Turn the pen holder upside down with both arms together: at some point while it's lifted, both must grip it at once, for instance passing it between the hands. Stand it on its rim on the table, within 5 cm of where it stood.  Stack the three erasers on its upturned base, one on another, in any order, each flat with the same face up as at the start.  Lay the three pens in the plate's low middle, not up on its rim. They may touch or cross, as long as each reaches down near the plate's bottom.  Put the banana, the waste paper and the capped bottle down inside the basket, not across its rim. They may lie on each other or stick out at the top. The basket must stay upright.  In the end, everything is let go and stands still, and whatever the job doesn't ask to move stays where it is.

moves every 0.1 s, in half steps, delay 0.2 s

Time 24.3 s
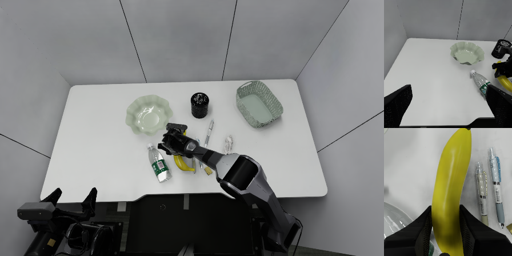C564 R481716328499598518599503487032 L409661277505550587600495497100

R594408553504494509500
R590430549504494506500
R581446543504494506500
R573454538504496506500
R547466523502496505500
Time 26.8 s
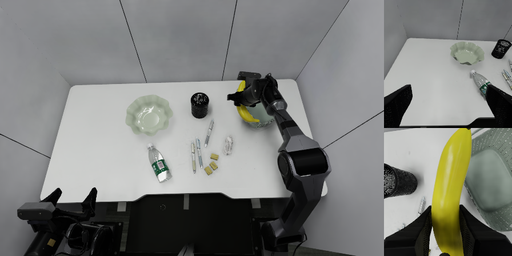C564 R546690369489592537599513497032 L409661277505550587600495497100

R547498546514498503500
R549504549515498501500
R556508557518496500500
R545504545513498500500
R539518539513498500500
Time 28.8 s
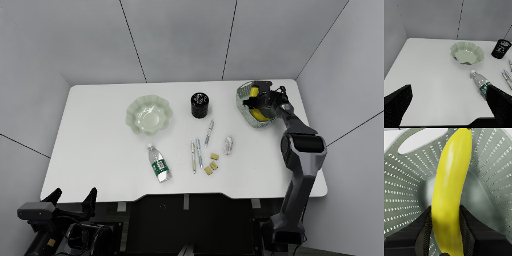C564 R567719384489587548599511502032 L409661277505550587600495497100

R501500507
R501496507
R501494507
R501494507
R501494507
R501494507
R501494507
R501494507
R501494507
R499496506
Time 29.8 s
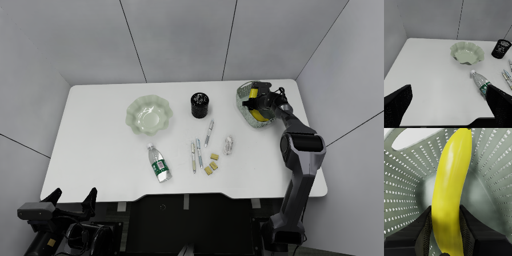C564 R567720384489587548599512502032 L409661277505550587600495497100

R499496506
R500496504
R500496504
R500496504
R498498504
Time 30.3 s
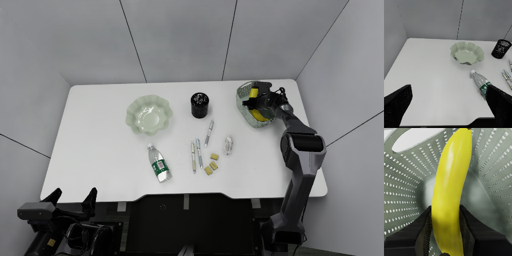C564 R567720385489587549599512502032 L409661277505550587600495497100

R498498504
R498496504
R498496504
R498496504
R498496504
R498498504
R498496504503500499514
R499498502501500498513
R499498502500500500508
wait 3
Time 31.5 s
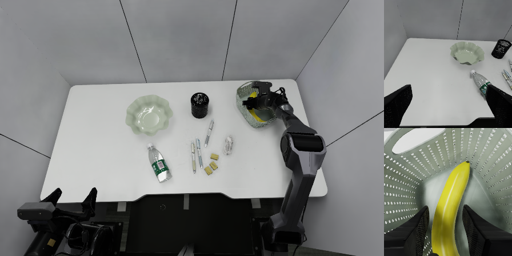C564 R567720385489586549599512502044 L409661277505550587600495497100

hold
hold
hold
hold
hold
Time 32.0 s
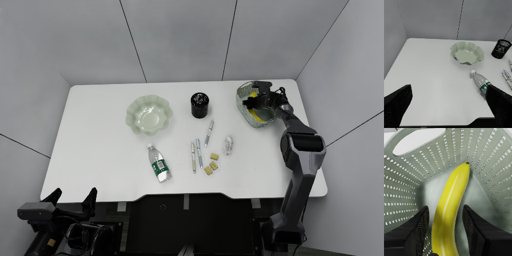C564 R567720385489586550599512502044 L409661277505550587600495497100

R501474498
R501446498
R496408491496502498500
R490376484495504497500
R478390462490508497525
R463418444487508496525
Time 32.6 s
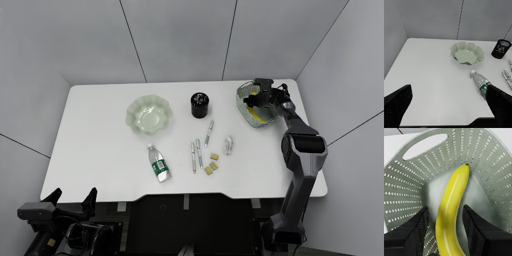C564 R567713385488588547599513500044 L409661277505550587600495497100

R455446433482510496513
R452470425479510494500
R451484420479512494500
R452492418479512492500
R452500418482512491500
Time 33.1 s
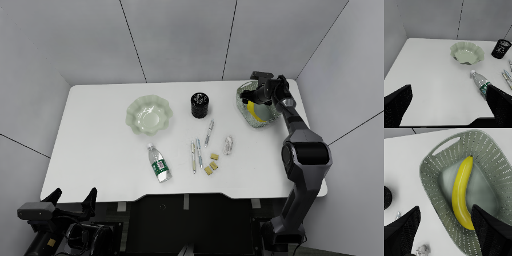C564 R559698373494593537599510491068 L409661277505550587600495497100

R453504419483512489500
R455506420485512490500
R455512420486512488500
R457518420486512488500
R459522421486512488500
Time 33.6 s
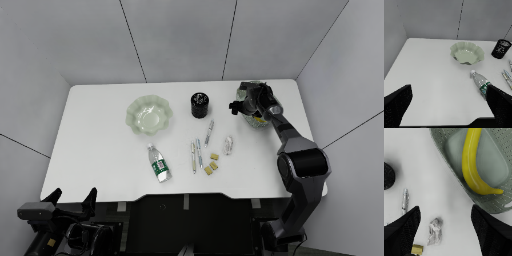C564 R548699357502597526598503482068 L409661277505550587600495497100

R460530424487514487500
R462534428487514485500
R466536434490512484500
R479526452493508487500
R489530463494506490500
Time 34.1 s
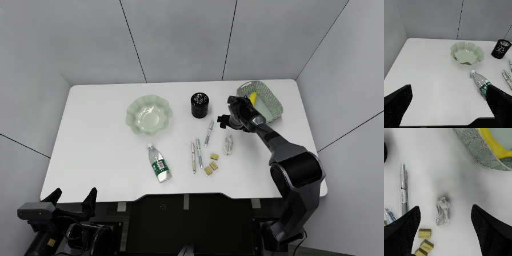C564 R539704345511598518597494475068 L409661277505550587600495497100

R494534472496506491500
R496540476496504491500
R495538478496504491500
R497534483496502494500
R496528487
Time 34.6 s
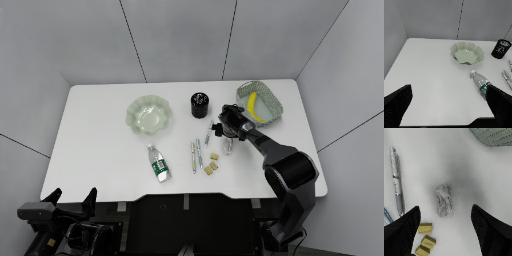C564 R536710338518598513594487470068 L409661277505550587600495497100

R496526489498500495500
R496524489
R496524489
R498522490498500495500
R500518491
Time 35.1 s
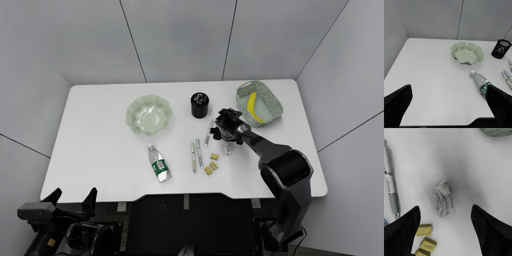C564 R536713336520597511594485468068 L409661277505550587600495497100

R501512494
R501508494
R501508494
R503508495
R503508495
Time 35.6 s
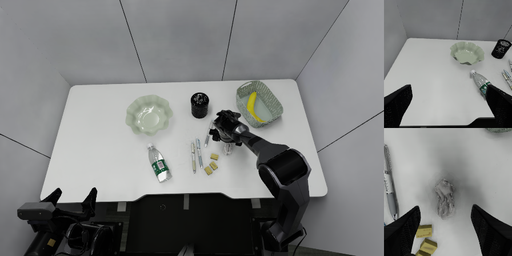C564 R535715336521597511593484467068 L409661277505550587600495497100

R503508495
R503508495
R503508495
R503508495
R502506496
R501504498
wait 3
R505520503500498500500
R508534506
R512542508500496500500
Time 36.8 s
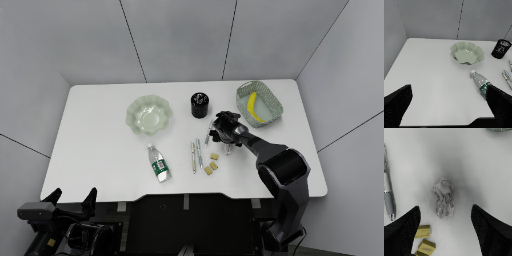C564 R535716335522597511593483468068 L409661277505550587600495497100

R512536508
R512528508
R508522506
R506520505
R507520504
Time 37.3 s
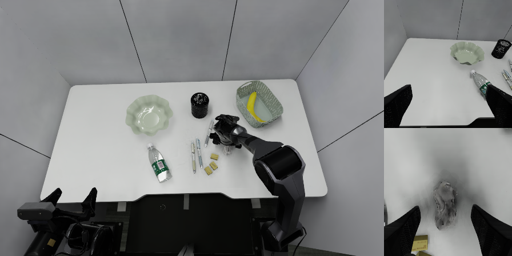C564 R536723336522597511594482471068 L409661277505550587600495497100

R507516504
R505514503
R505514503
R505512503
R506508501
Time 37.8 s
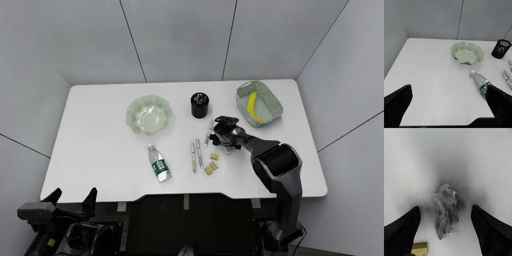C564 R536727336522597512594482471068 L409661277505550587600495497100

R506504501
R506500501
R505500503
R505500503
R505500503
R505500503
R505500503
R505500503
R504498502
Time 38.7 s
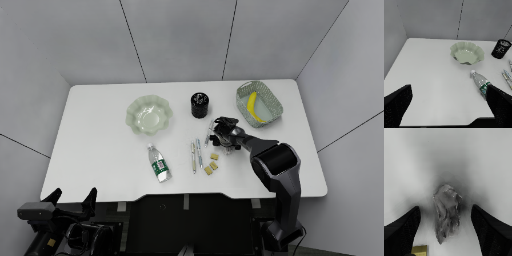C564 R536728336522597511594482471068 L409661277505550587600495497100

hold
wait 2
R500498500500498500495
R500498500500498500495
R500498500500500500490
R500498500500500500490
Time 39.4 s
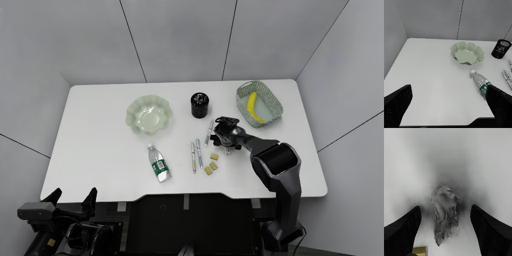C564 R537728336522597511594482471064 L409661277505550587600495497100

R500498500500500500490
R500498500500498500490
R500498500500498500490
R500498500500500500490
R500498500500500500490
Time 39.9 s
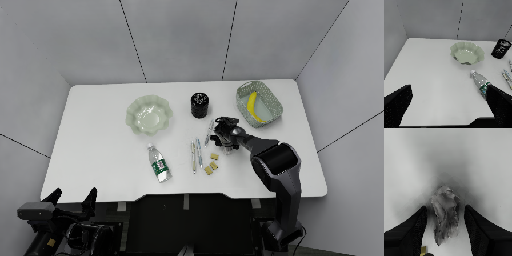C564 R537728336522597511594482471047 L409661277505550587600495497100

R500498500500500500490
R500500500500498500490
R500500500500498500490
R500498500500500500490
R500498500500500500495
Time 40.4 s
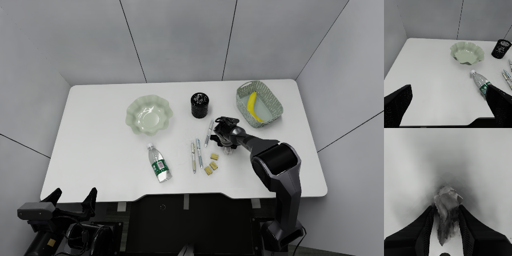C564 R537728336522597511594482471031 L409661277505550587600495497100

R500498500500500500495
R504472502502498501495
R504444504504498502505
R523410521505496503500
R539386535507496504500
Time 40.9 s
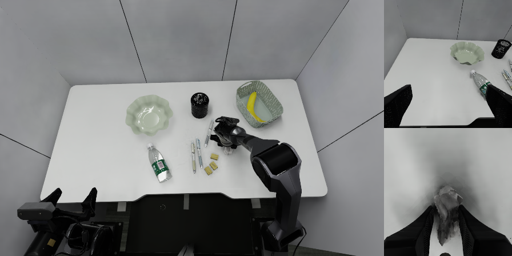C564 R537727337522597512594483471031 L409661277505550587600495497100

R557384551507494504500
R568390561508494502500
R576404567506494501500
R582412570506494501500
R575428564506494501500
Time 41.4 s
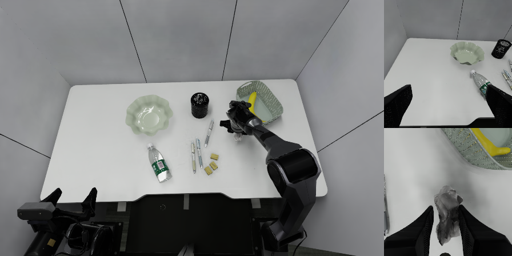C564 R547708347520596518595485473031 L409661277505550587600495497100

R565444557506492501500
R559458552504492500500
R535476533
R537482534500496500500
R544484542501496498500
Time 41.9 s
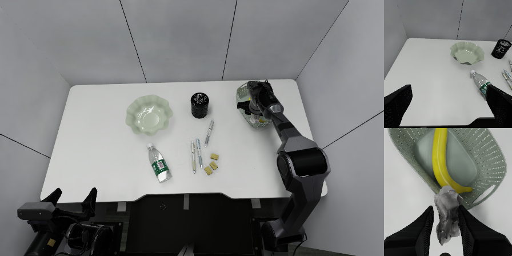C564 R563696360520595524596486475031 L409661277505550587600495497100

R552482553503494499500
R540486536
R539506535
R539522539498496499500
R542532546
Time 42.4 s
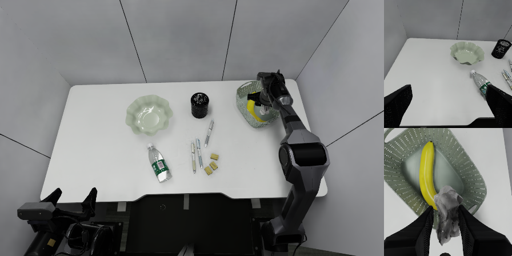C564 R574694369522594526596484477031 L409661277505550587600495497100

R534550535496498500500
R520566523492498503500
R507576517492498503500
R499552515
R498548517498498504500
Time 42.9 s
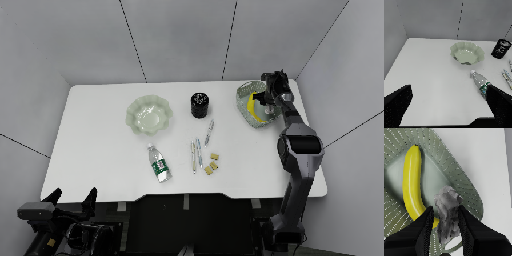C564 R581705374522595521596482478031 L409661277505550587600495497100

R498546517498500504500
R501548516498500504500
R500546513
R499534515500500504500
R497524514
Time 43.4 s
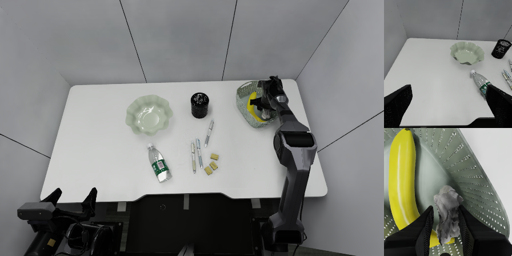C564 R581718375522596516596481480031 L409661277505550587600495497100

R497518514501500503500
R496512513
R496510512
R497510510501500503500
R496510512
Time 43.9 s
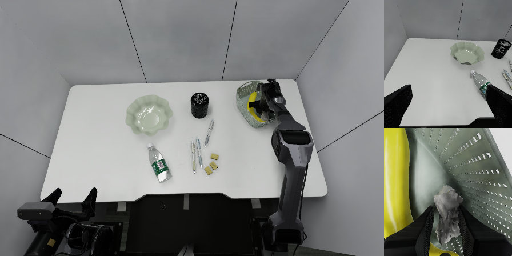C564 R582725376521597513596481480031 L409661277505550587600495497100

R499510511
R497504510
R496498509
R496496509
R496496509
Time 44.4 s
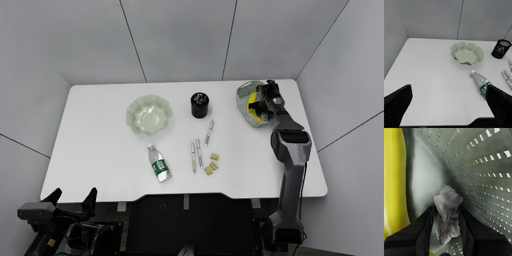C564 R582727376521597513596481480031 L409661277505550587600495497100

R496496507
R496496507
R496496507
R496496509
R496496507
R496496507
R496496507
R495496506
R495496506
R496496507501500503516
R495496506501500503516
R496496504501500503510
R496498500
R496498500
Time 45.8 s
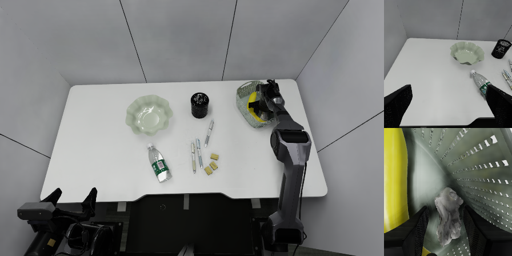C564 R582727377521597514596482480046 L409661277505550587600495497100

R496498500
R496498500
R496498500
R497496501
hold
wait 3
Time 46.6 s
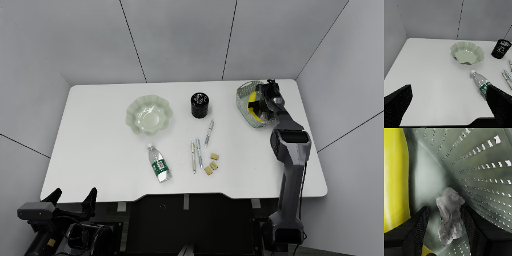C564 R582727377520597514596483480046 L409661277505550587600495497100

hold
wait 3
R500470500503500499500
R501440498504498500500
R494396495509496500500
R489362495513492500500
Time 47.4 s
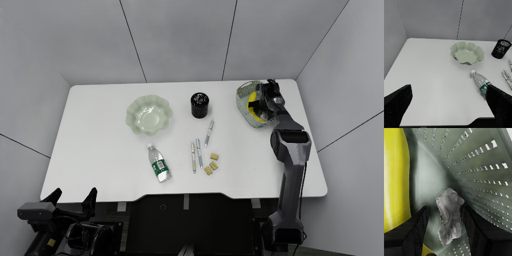C564 R582725377520597514596483480046 L409661277505550587600495497100

R464358482515488501540
R443368467513484500540
R411394454510480503526
R391412446507480504506
R393438447504482504500
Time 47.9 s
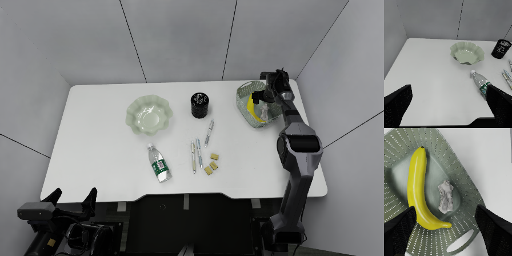C564 R578701375519595524597485484083 L409661277505550587600495497100

R404456450503486504500
R416466454503488504500
R442476464501492503500
R439480465503492504500
R432482462503492504500
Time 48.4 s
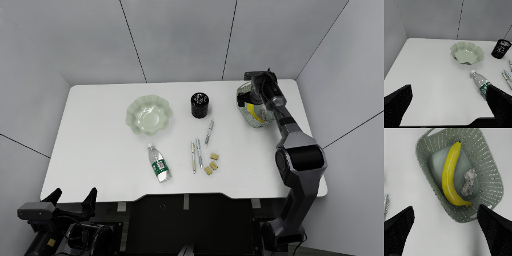C564 R559689366514595528599487496086 L409661277505550587600495497100

R421480456503490504500
R436482468505492503500
R436484468505492503500
R433488464503492504500
R421488461504490504500
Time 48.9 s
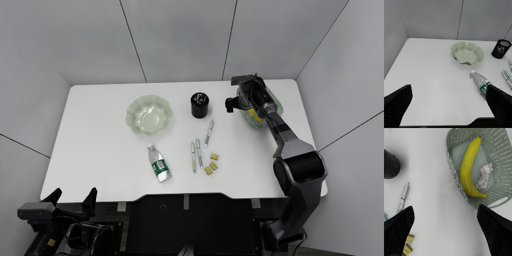C564 R546686359510595529599489502086 L409661277505550587600495497100

R439488470505492503500
R439490470505492503500
R434492467505492503500
R422492463505490503500
R438492471505492503500
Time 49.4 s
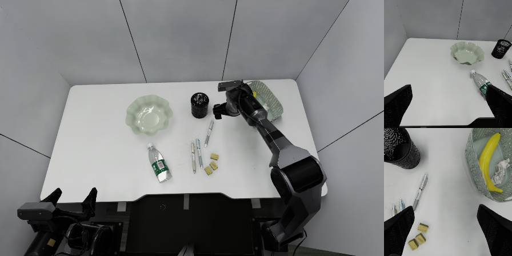C564 R533685353507595530599491508086 L409661277505550587600495497100

R440494472505492503500
R436496468505492503500
R425498463505490503500
R441496471506490501500
R440498472505490503500
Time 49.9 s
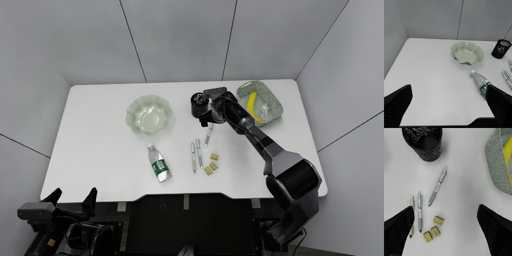C564 R519685346503595530599493513086 L409661277505550587600495497100

R436500471505490503500
R426504465505490503500
R440504472505492503500
R439510474505492503500
R433514473505490503500
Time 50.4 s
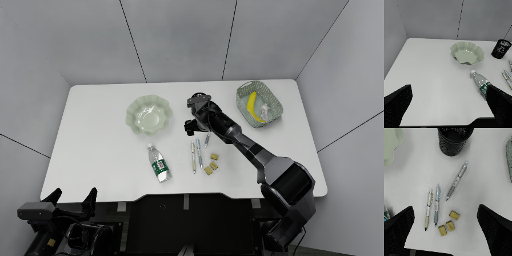C564 R505685338499595531598495521086 L409661277505550587600495497100

R422518468504488502500
R436514475504490502500
R436512477505492503500
R432514475504492504500
R419518469504490504500
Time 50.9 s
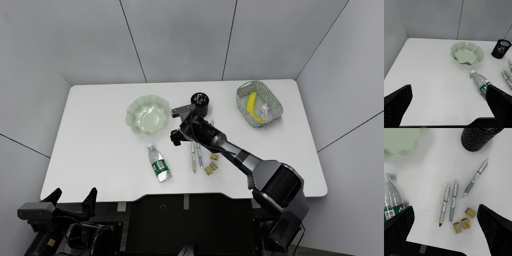C564 R494688332496595531596495526086 L409661277505550587600495497100

R436514477504490504500
R436518475504490504500
R432522475504490504500
R421528470504488504500
R438522476504490504500
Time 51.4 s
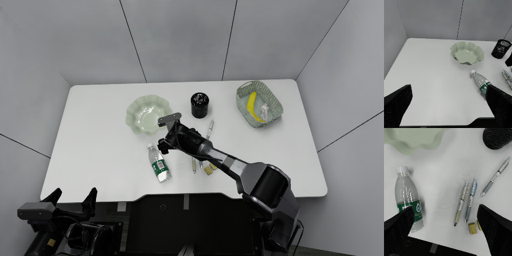C564 R482692326493595530595497531086 L409661277505550587600495497100

R440528477504490504500
R437534478504490504500
R430540474504490504500
R442534478504490504500
R456534485504492504500
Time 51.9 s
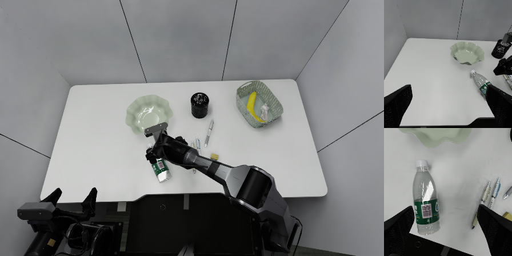C564 R470698320489595529593499537086 L409661277505550587600495497100

R466534492504494504500
R471534495504494504500
R476532495505494503500
R481528493504494502500
R486526493
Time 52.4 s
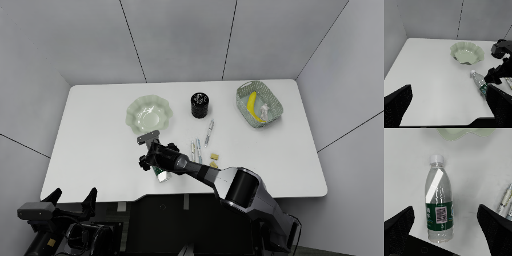C564 R462706317486595529591500541086 L409661277505550587600495497100

R489524495
R489524495
R490524493
R488522492504496502500
R492518494
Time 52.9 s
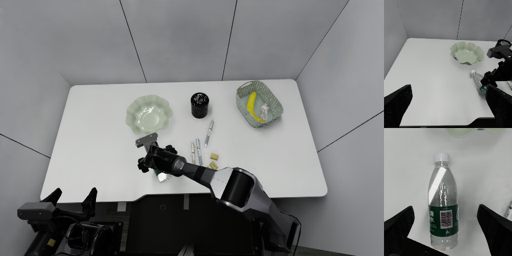C564 R460710316485595529591501542086 L409661277505550587600495497100

R493512496
R495508497
R497506496
R496506498
R497506496
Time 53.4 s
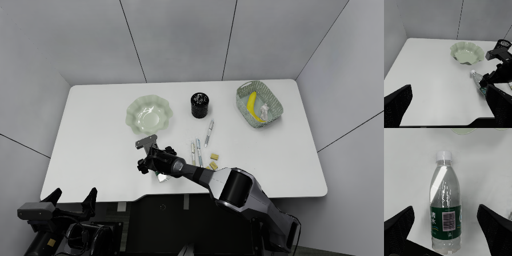C564 R459711316485594529590502543086 L409661277505550587600495497100

R497506496
R497506496
R496506498
R497506496
R496504498
R497504496
R499504497
R498504499
R498504499
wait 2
R498502499
R499502497
R499502497
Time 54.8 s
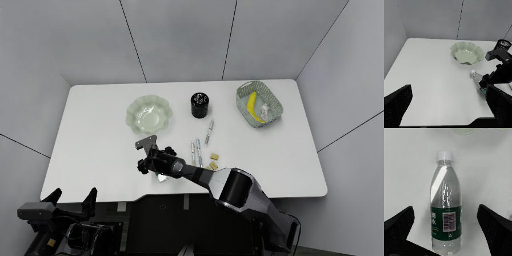C564 R459712316484594530590501543086 L409661277505550587600495497100

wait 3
R498524499
R497542496
R497552496
R499544497
R498534499
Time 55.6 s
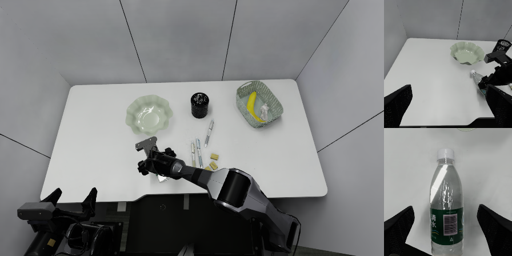C564 R459716315484594530590501544086 L409661277505550587600495497100

R497526501
R497524501
R500522500
R500518500
R500518500
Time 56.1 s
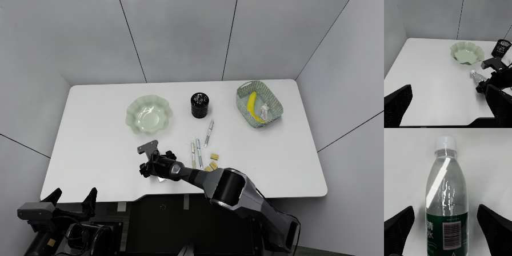C564 R459723315484594530590501544086 L409661277505550587600495497100

R500518500
R500516500
R501510498
R500506500
hold
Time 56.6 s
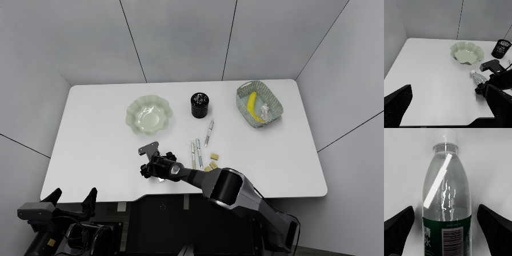C564 R459726315484594530590501544086 L409661277505550587600495497100

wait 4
R500500500500502500492
R500500500500502500492
R500500500500500500485
R500498500500500500485
R501498498498500499485
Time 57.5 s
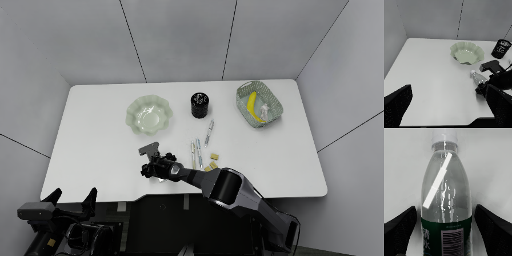C564 R459726315484594531590501543074 L409661277505550587600495497100

R501498498498500499485
R500498500500500500485
R500498500500500500485
R500498500500500500492
R501498498498500499492
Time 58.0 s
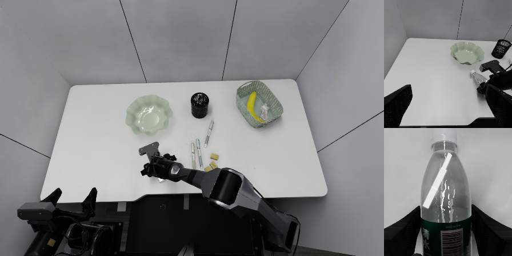C564 R459726315484594531590501543061 L409661277505550587600495497100

R504470500500500500492
R507440504501502498490
R532406516500506496490
R552374530501510498490
R568360547504510502490
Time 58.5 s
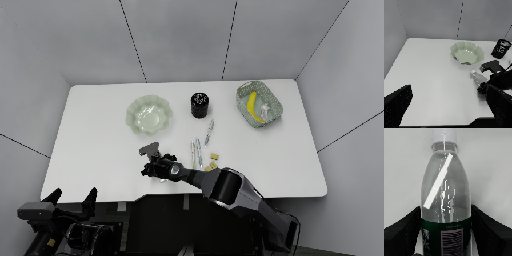C564 R460725315487595530590499543061 L409661277505550587600495497100

R584364564507512504490
R589394560504510500490
R586420552503510499490
R577432543503508499490
R553446529
